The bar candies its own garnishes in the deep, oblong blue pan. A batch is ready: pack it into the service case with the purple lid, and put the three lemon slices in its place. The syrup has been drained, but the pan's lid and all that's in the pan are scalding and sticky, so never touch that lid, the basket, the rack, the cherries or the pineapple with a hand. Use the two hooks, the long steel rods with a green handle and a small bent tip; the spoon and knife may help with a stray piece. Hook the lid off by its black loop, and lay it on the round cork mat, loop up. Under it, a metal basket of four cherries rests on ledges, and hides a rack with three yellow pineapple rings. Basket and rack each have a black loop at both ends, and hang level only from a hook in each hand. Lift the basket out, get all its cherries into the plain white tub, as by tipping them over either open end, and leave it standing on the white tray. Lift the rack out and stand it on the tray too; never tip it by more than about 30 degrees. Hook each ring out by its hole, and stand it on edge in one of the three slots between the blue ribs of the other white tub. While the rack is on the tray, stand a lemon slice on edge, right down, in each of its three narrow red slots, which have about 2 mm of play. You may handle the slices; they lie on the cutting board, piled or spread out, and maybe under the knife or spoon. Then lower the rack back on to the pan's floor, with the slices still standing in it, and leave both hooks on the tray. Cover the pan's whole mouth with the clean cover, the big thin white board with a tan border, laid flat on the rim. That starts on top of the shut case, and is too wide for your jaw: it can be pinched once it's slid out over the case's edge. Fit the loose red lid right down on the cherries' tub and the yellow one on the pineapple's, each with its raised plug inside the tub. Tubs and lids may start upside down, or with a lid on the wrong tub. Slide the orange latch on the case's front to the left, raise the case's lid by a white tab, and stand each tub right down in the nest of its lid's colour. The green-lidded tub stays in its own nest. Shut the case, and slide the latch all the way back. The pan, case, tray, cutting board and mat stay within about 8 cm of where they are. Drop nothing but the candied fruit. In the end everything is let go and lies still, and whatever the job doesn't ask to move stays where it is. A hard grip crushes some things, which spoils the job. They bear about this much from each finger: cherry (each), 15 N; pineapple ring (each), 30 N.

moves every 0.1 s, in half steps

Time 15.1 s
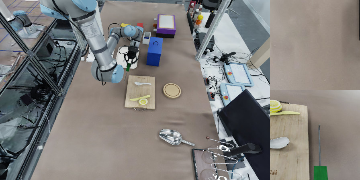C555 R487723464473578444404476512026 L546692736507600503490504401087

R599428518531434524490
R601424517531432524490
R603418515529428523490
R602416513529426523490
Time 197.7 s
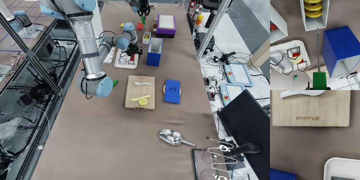C555 R504720481520598501402520505068 L521685585497558419595476479026

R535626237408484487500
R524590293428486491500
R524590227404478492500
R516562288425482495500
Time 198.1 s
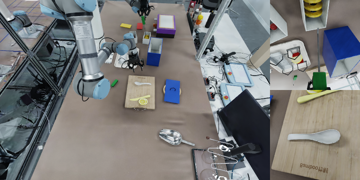C555 R508732453526592470403524491068 L521685585497558419595476479026

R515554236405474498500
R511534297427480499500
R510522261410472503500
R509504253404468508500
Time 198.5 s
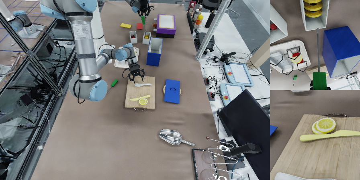C555 R510737425531576443405519474068 L521685585497558419595476479026

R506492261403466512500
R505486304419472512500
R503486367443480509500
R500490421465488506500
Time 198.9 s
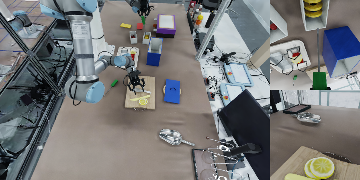C555 R511736400536554424409504459068 L521685585497558419595476479026

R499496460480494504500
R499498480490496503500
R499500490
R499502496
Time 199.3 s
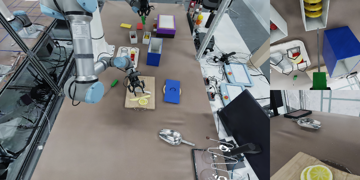C555 R511735397537550422409500458068 L521685585497558419595476479026

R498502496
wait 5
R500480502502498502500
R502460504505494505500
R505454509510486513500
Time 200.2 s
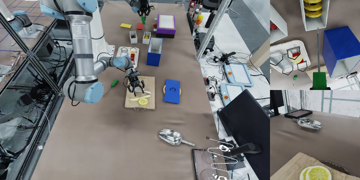C555 R510734397537551422410499456068 L521685585497558419595476479026

R508454513515480520500
R510466517522472528500
R513474521526466533500
R513482523529462535500
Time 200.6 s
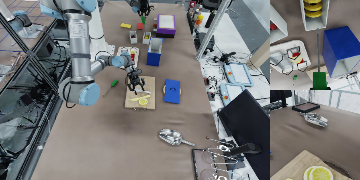C555 R511730398539559429415494448068 L521685585497558419595476479026

R515484524531460536500
R513486527531460538500
R513488527531458538500
R513488527531458540500
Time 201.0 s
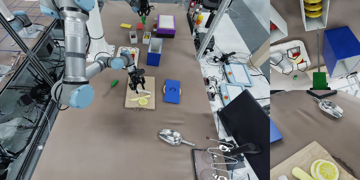C555 R512729401538573444426488434068 L521685585497558419595476479026

R513488527531458540500
R513488527531458540500
R513488527531458538500
R511488521524468529500
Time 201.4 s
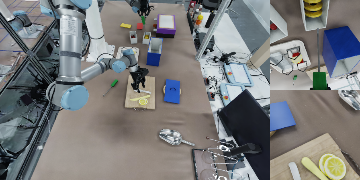C555 R514728405532587462442486419068 L521685585497558419595476479026

R510490517522470528500
R508490517521472526500
R508492515519474524500
R508492515519474524500
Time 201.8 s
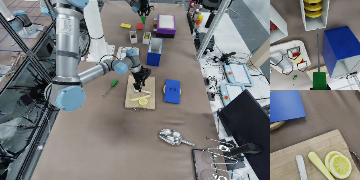C555 R514727407526593474454488412068 L521685585497558419595476479026

R510492517519476524500
R510492515517476522500
R508492515517480520500
R508494513514480518500
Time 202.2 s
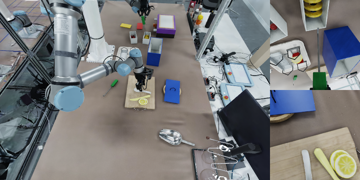C555 R515726408519597483464490407068 L521685585497558419595476479026

R508494513514482516500
R507494511512484515500
R507494511512486515500
R507494509512486513500
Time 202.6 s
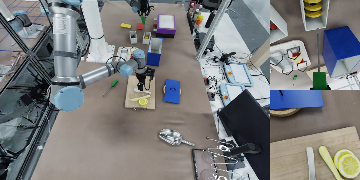C555 R515726409514598488471492405068 L521685585497558419595476479026

R507494509512488513500
R507494509510488513500
R507494509510488513500
R507494509510488513500
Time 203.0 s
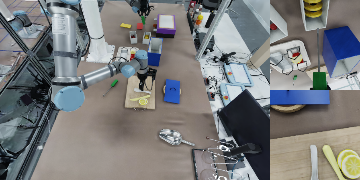C555 R516726411508599494477496403068 L521685585497558419595476479026

R505494507510488513500
R505494507509488511500
R505494507509488511500
R505494507509488511500
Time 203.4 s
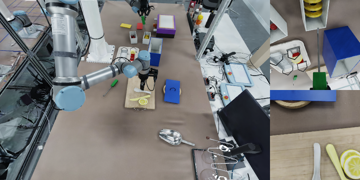C555 R516725411503600498482498402068 L521685585497558419595476479026

R505496505507492507500
R504496503505494505500
R504496503
R504496501
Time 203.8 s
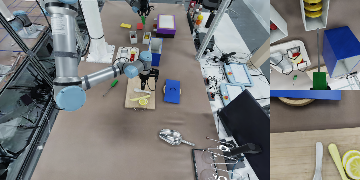C555 R516725412500600500485500401068 L521685585497558419595476479026

R504496501
R504498501
R504498501
hold
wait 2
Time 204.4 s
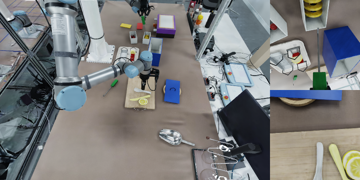C555 R516725412500600500486500401068 L521685585497558419595476479026

R502510500500504500472
R504522499500506500472
R504534501500508500472
R504534503500508500490
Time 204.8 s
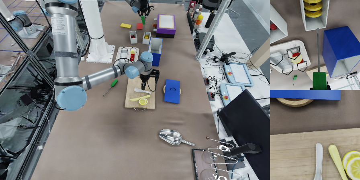C555 R517727412500600500483500401049 L521685585497558419595476479026

R502538504500508500484
R502538504500508500500
R502540504500506500500
R502538504500506500500
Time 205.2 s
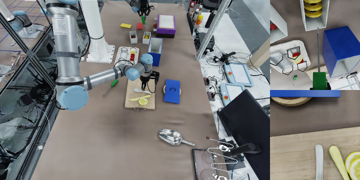C555 R518731412500600500480500402040 L521685585497558419595476479026

R502536504
R501534504
R501532504
R500530502500502500500
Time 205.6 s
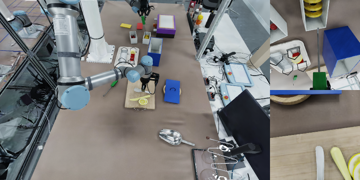C555 R518735412500600500479500402040 L521685585497558419595476479026

R500528502
R500526502
R498520502
R498518502
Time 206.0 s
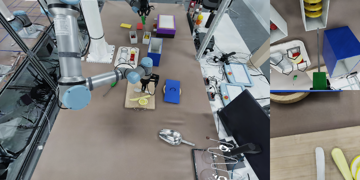C555 R518738412500600500478500403040 L521685585497558419595476479026

R498516502
R498516502
R498516502
R498514502
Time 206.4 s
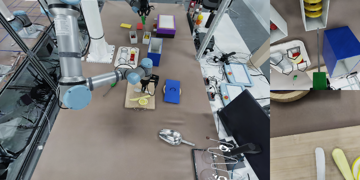C555 R518740412500600500478500403040 L521685585497558419595476479026

R498514502
R498512502
R498512502
R498510502
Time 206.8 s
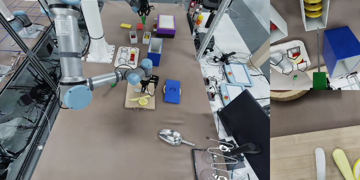C555 R518741412500600500478500403040 L521685585497558419595476479026

R498510502
R498510502
R498510502
R498510502
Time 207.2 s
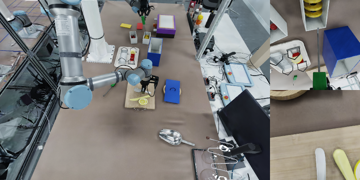C555 R518742412500600500478500403040 L521685585497558419595476479026

R498510502
R498510502
R498510502
R498508502
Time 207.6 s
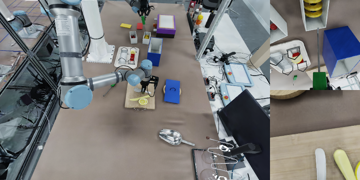C555 R518743412500600500478500403040 L521685585497558419595476479026

R498506502
R498504502
hold
hold
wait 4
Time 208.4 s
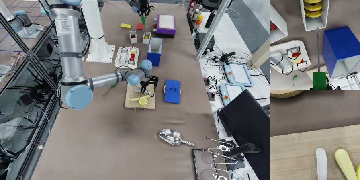C555 R518744413500600500478500402040 L521685585497558419595476479026

R502500500500502500460
R502500500500502500460
R502500500500502500460
hold
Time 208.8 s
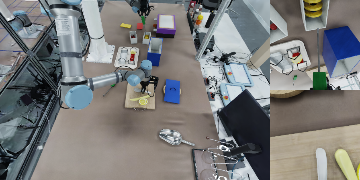C555 R518744413500600500477500403029 L521685585497558419595476479026

R500498500500500500472
R500498500500500500486
R500498500500500500486
R500498500500500500486
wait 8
R500486500
R500470500
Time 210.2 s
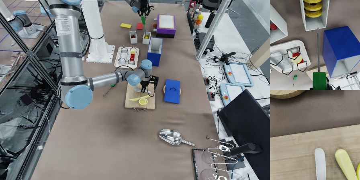C555 R518743413500600500477500403015 L521685585497558419595476479026

R500466502
R499470504500498500490
R500476512
R500484518500496500490
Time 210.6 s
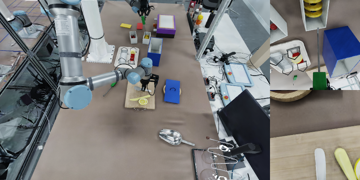C555 R518740413500600500478500403015 L521685585497558419595476479026

R501490526500494500490
R503494536500492500490
R504498544500490500490
R504500544500490500490
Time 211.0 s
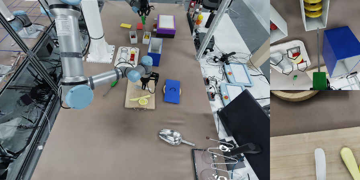C555 R518738417500600500480500402015 L521685585497558419595476479026

R504500546500490500490
R504500546500490500490
R504502548500490500490
R502502546500490500490
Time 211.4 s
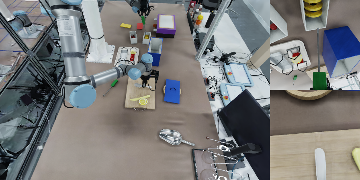C555 R519738422500600500484500401015 L521685585497558419595476479026

R502502544500490500490
R501502542500490500490
R503502538500492500490
R503502536500492500490
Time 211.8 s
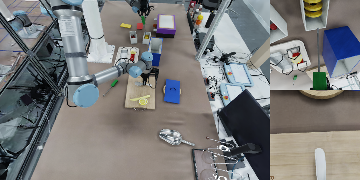C555 R519738427500600500488500401015 L521685585497558419595476479026

R502502532500494500490
R502502528
R501504524500494500490
R501506522
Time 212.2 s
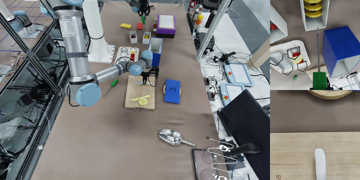C555 R520738430500600500490500400015 L521685585497558419595476479026

R501508520
R500512516
R500514512
R499512510
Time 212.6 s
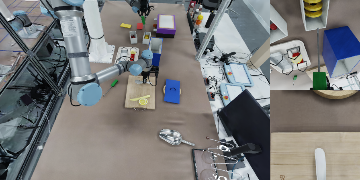C555 R520739432500600500492500400015 L521685585497558419595476479026

R499512508
R499512506
R499512504
R499512504
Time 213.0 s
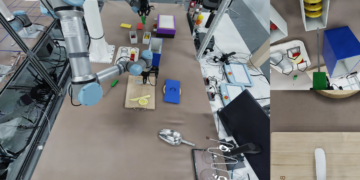C555 R520740433500600500492500400015 L521685585497558419595476479026

R498512502
R498512502
R498512502
R498512502
